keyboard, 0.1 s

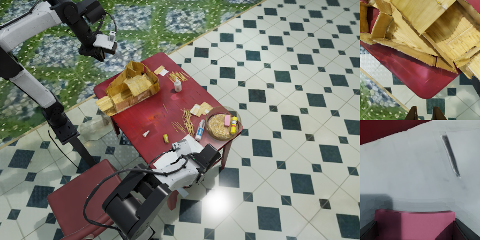R 11 881 354, -21 84 50, 92 0 39, 55. L -310 677 721, 20 97 9, -15 12 -98, 12. Camera 909, 0 84 54, 100 0 0

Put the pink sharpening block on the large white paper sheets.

R> x11 L> x1
